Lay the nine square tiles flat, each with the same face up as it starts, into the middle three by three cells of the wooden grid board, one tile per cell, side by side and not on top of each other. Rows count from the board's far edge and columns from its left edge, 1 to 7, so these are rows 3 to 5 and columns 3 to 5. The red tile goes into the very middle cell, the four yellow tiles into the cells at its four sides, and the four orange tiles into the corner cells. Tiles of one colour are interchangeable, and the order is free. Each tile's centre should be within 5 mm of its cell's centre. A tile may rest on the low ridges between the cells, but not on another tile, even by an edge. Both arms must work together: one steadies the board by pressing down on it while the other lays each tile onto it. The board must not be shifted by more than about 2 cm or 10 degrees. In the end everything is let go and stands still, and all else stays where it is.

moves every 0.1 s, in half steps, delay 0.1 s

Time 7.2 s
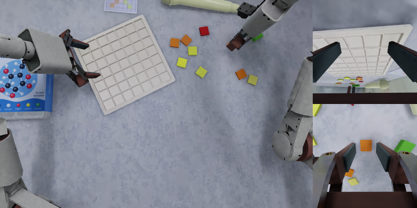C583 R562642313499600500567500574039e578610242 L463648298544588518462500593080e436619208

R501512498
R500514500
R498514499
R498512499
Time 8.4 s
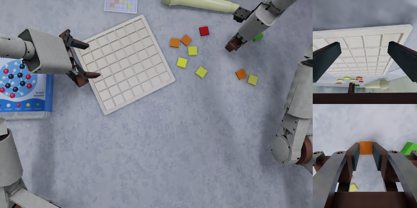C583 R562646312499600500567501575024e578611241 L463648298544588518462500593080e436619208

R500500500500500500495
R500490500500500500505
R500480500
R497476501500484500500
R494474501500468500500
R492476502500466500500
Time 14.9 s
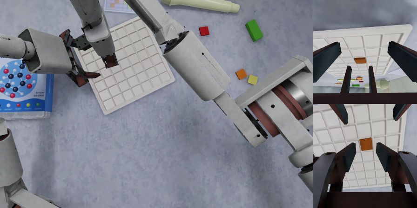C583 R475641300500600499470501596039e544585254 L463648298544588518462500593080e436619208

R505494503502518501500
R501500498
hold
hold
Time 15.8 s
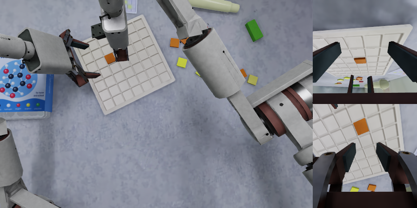C583 R487639305498600500490500600039e552589255 L463648298544588518462500593080e436619208

R686506543499538497500e604552496
R628504525501526498500e573536492
R552502509502510501500e531516494
R509500501
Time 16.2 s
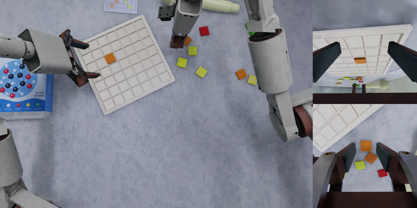C583 R520639313499600500513500599039e570598254 L463648298544588518462500593080e436619208

R500502500
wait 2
R503510499
R506522499500498500500
R503516499
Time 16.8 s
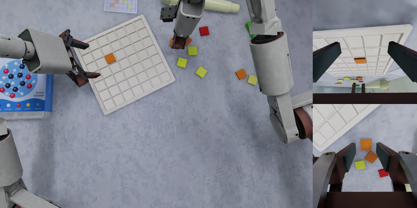C583 R520641313499600500512500599039e570599254 L463648298544588518462500593080e436619208

R500514500
R500518500
R501514498
R500510500
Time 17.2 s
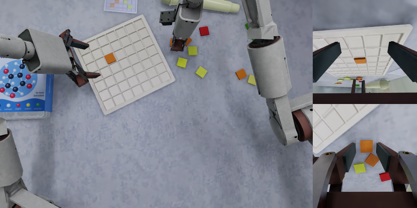C583 R520644312499600500512500599039e571601252 L463648298544588518462500593080e436619208

R500510500
R501508498
R500506500
R500504500500498500479
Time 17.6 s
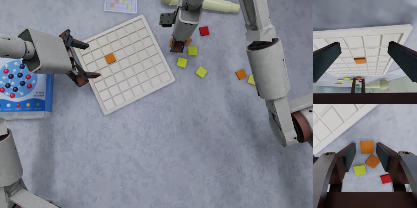C583 R520646312499600500512500599039e571601252 L463648298544588518462500593080e436619208

R500502500500498500479
R500502500500500500487
R500500500500500500495
R500500500500500500495
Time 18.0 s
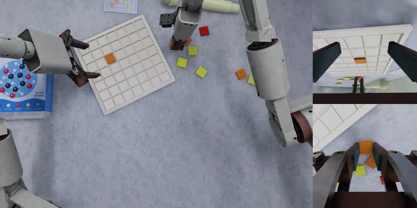C583 R520646312499600500511500599024e571601252 L463648298544588518462500593080e436619208

R500500500500500500495
R500490500500500500505
R500480500
R497476501500484500500
R496474499500468500500
R492478497501466498500
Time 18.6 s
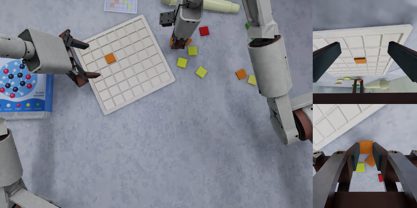C583 R519643312499600499502501600024e571600253 L463648298544588518462500593080e436619208

R491482496501466498500
R495490497500482500500
hold
hold
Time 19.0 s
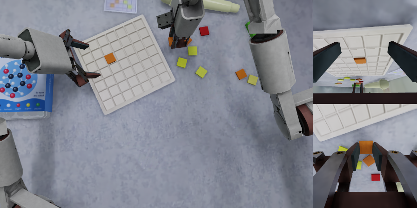C583 R518640311499600500483500599024e570598255 L463648298544588518462500593080e436619208

hold
R444498476500488500500e476492500
R330498412499464502500e420478496
R268496358500450500500e383466487
R325498373501460498500e406470484
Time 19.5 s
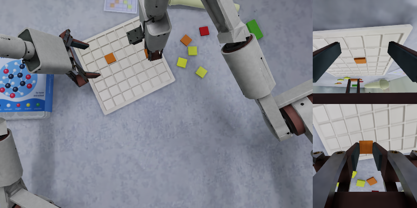C583 R488639294499600499463501593024e561595255 L463648298544588518462500593080e436619208

R430498443501482498500e460486492
R491500492
hold
hold
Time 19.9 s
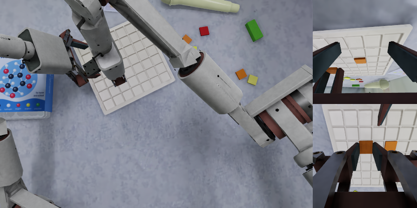C583 R479639286500600499455501589024e552592253 L463648298544588518462500593080e436619208

hold
R504508501
R509516501
R509518501
R504514501
R502510501
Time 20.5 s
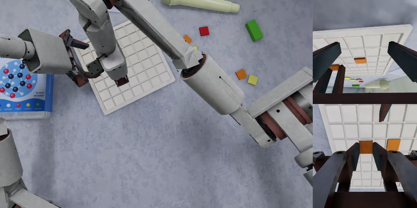C583 R480642287500600499456501590024e553594253 L463648298544588518462500593080e436619208

R500510500
R500510500
R501508498
R501508498
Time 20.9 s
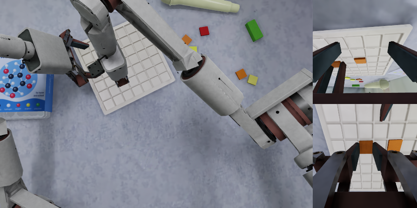C583 R481644287500600499456501590024e554594252 L463648298544588518462500593080e436619208

R500504500500500500514
R500500500500500500511
R500500500500500500507
hold
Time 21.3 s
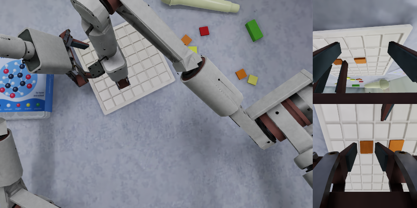C583 R480644287499600499456501590034e554594252 L463648298544588518462500593080e436619208

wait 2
R502490501
R502480501
R501480503502516501506
R502484504502532501506
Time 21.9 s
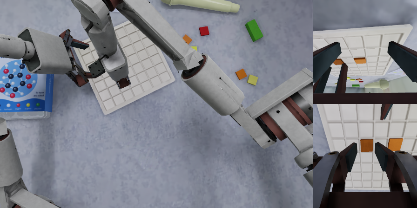C583 R481642287499600500461500592036e554594252 L463648298544588518462500593080e436619208

R507486505500534500500
R509488504500534500500
R505494503500518500500
hold
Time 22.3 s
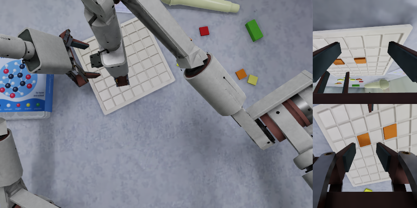C583 R483639288500600500481500598039e553594252 L463648298544588518462500593080e436619208

hold
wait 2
R515498513499512502500e509504501
R561498549499540502500e531512504
R615500586499572502500e555520508
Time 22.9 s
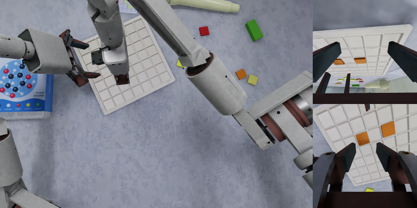C583 R488639293499600500495500600039e557596252 L463648298544588518462500593080e436619208

R656502602499590502500e572524508
R673506594500592500500e574524505
R659506572498582499500e567520502
R605504541498550499500e543510501
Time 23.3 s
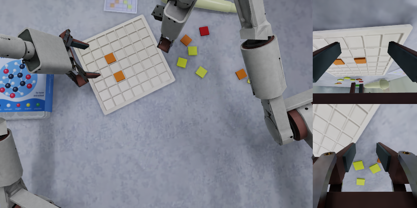C583 R523640313499600500560501580039e569600253 L463648298544588518462500593080e436619208

R542502517500518500500e517504500
R508502503
hold
hold
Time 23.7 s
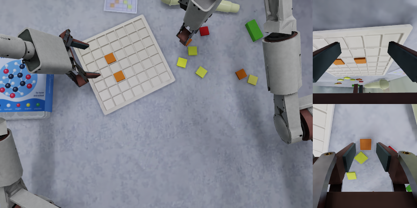C583 R528640315499600500566501576039e573601253 L463648298544588518462500593080e436619208

hold
R503512499
R504522498
R504514498
R501514498
R500518500
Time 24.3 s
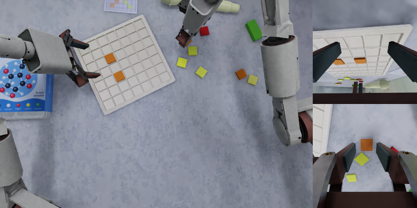C583 R528643314499600500566501575039e573602252 L463648298544588518462500593080e436619208

R500512500
R500508500
R500508500
R500508500
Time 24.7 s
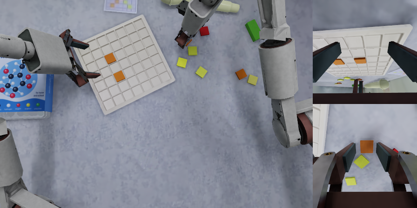C583 R528645315499600500566501575039e573603251 L463648298544588518462500593080e436619208

R500506500
R501504498500500500479
R502502501500500500479
R500500500500500500487
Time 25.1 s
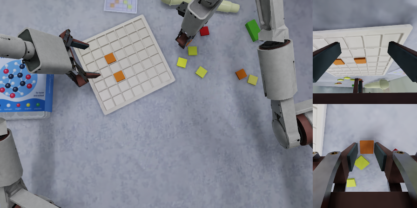C583 R528646315499600500566501575028e574603251 L463648298544588518462500593080e436619208

R501500498500500500495
R500500500500500500495
R500500500500500500495
R500490500500500500505
R500480500
R497476501500516500500
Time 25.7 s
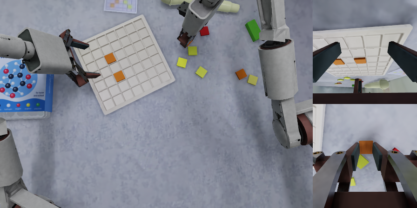C583 R529646314499600499566501575024e573603251 L463648298544588518462500593080e436619208

R494472501500532500500
R488476499500534500500
R486480500502534501500
R491488499502518501500
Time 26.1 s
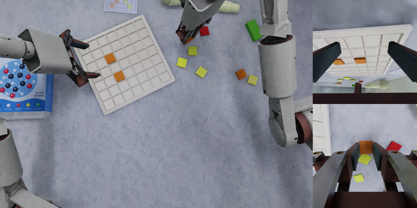C583 R527641314500600500581501558024e571601252 L463648298544588518462500593080e436619208

R497496498
hold
hold
R478498500e491492506
R423496496499502502500e471476514
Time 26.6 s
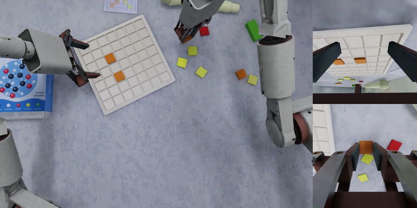C583 R525640314499600500584501554024e567599252 L463648298544588518462500593080e436619208

R369496486499506502500e449460521
R346494474500508500500e438450523
R355496468501510498500e438446520
R388500469502510497500e447454514
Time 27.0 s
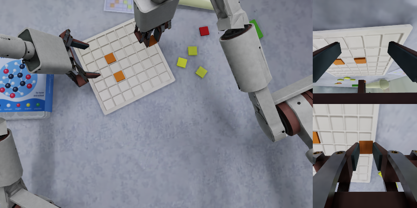C583 R498639310498600499588502548024e559593255 L463648298544588518462500593080e436619208

R436500480502506497500e466470508
R476500493e486486503
R496500499
hold
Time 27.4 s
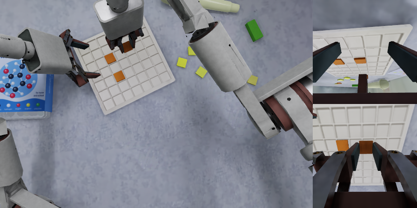C583 R486639306500600500589500545024e552587257 L463648298544588518462500593080e436619208

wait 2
R504508501
R509516501
R511516502
R506514502
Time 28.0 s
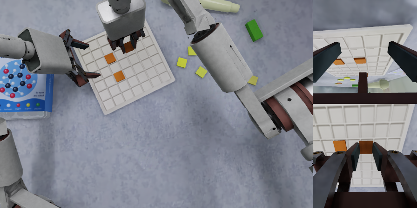C583 R487641306499600500589500545024e553588257 L463648298544588518462500593080e436619208

R501512498
R501510498
R500508500
R500508500
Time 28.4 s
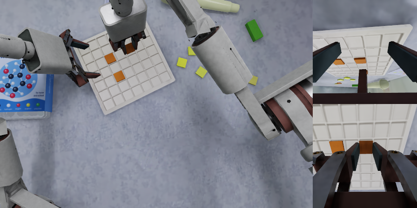C583 R487643306499600500589500545024e553589256 L463648298544588518462500593080e436619208

R500506500
R500504500500500500514
R500502500500500500511
R500500500498500499507
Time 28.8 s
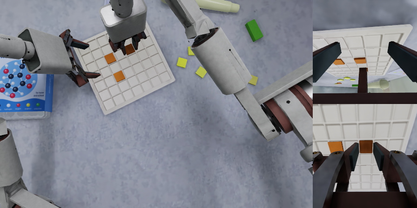C583 R487644306499600500589501545031e553590256 L463648298544588518462500593080e436619208

hold
hold
hold
R501490498
R500480500
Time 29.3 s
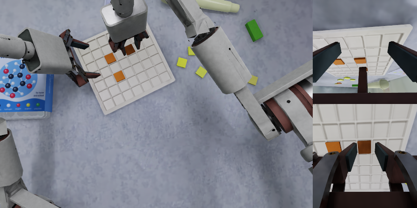C583 R488645306500600500590500544034e553589256 L463648298544588518462500593080e436619208

R502480501500498500506
R504482501500494500506
R508486498
R511488498
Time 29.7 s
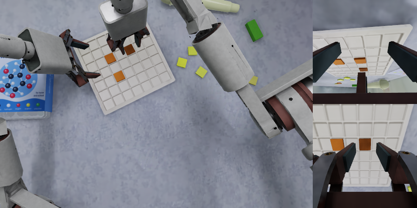C583 R488640306500600500588500547039e554588257 L463648298544588518462500593080e436619208

R507494500
hold
hold
hold
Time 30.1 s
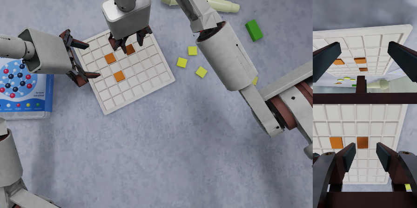C583 R489639306500600500588500547039e555589257 L463648298544588518462500593080e436619208

R506500499501500503500e505508496
R521496497499496504500e512522489
R544492496499490504500e521534480
R570492497501488506500e532548471
R599494497502490508500e540560459
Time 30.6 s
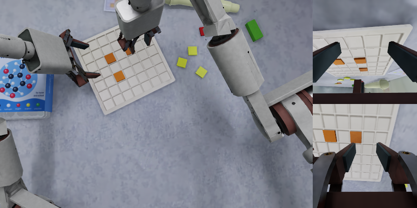C583 R496638306497600500585502552039e558594254 L463648298544588518462500593080e436619208

R629498496501496506500e547564450
R654502487e548564443
R674510476500506500500e552564439
R681514462499510497500e552558434
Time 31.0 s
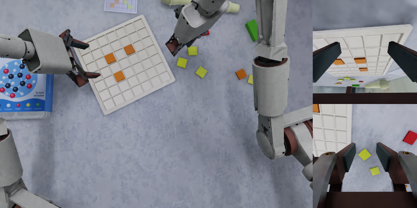C583 R532637303495600502584504555039e569608242 L463648298544588518462500593080e436619208

R674514452498512496500e547550438
R650512448498514496500e542540446
R615510453499512494500e532528457
R568508469498506496500e518516474
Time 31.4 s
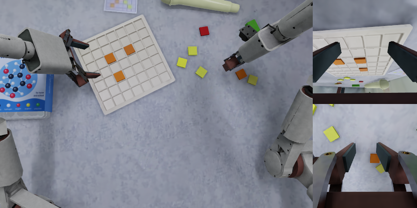C583 R561639294498600501588501548039e577616232 L463648298544588518462500593080e436619208

R523504487e506506492
hold
hold
hold
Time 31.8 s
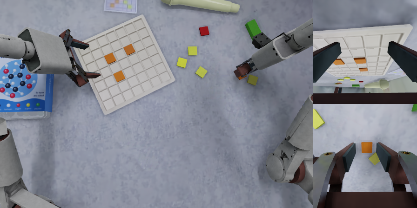C583 R567640292499600500588501547039e579618229 L463648298544588518462500593080e436619208

hold
R503510499
R508520498
R507514497
R501514498
R500518500
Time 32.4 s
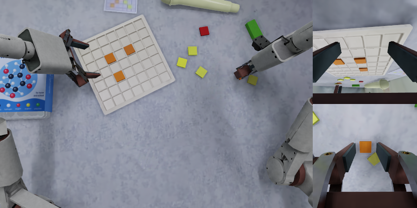C583 R568643291499600500588501547039e579619227 L463648298544588518462500593080e436619208

R501512498
R500508500
R500508500
R500508500
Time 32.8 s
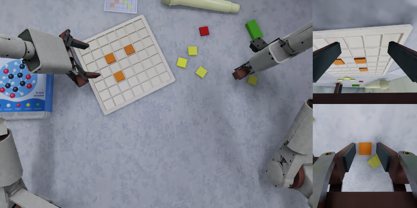C583 R568645291499600500588501547039e580620226 L463648298544588518462500593080e436619208

R498506499
R498502499500502500479
R500500500500502500479
R500502500500500500487
